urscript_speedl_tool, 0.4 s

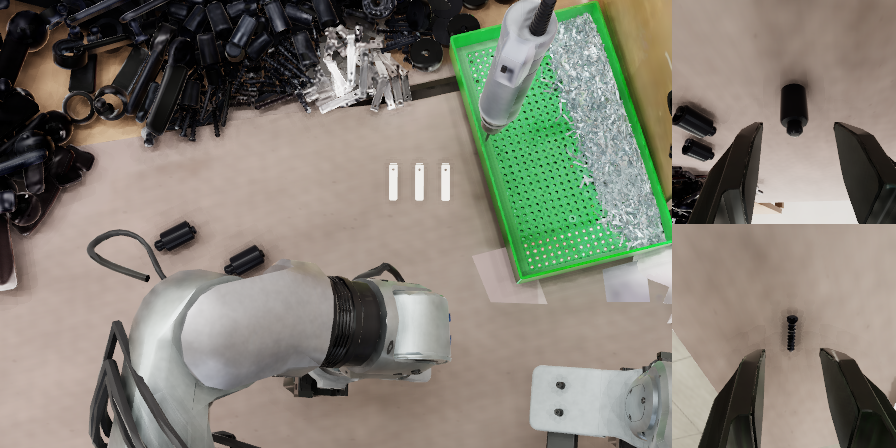R 196 806 16, 0 100 -1, 15 1 99, 29. L -84 802 68, -42 91 0, -2 -1 -100, 41. Camera 852, -6 97 22, 100 6 0

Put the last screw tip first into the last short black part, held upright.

speedl(in_tool([0.000, 0.002, 0.035, 0.00, 0.01, -0.01]), a=5) # right
rq_move(173) # right
speedl(in_tool([-0.001, 0.005, 0.035, 0.01, 0.00, 0.02]), a=5) # left
rq_move(123) # left
